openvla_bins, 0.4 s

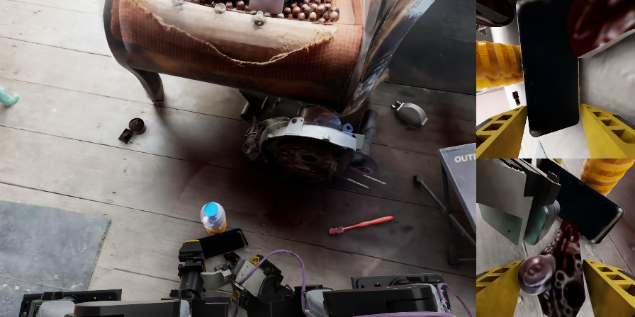R 18 314 757, -58 -3 82, 53 -78 34, 75. L -109 260 783, 5 -47 88, 11 88 47, 69. Camera 867, 2 -36 -93

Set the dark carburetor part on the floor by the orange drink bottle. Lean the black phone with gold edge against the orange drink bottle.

128 128 128 128 128 128 95 128 128 128 128 128 128 77
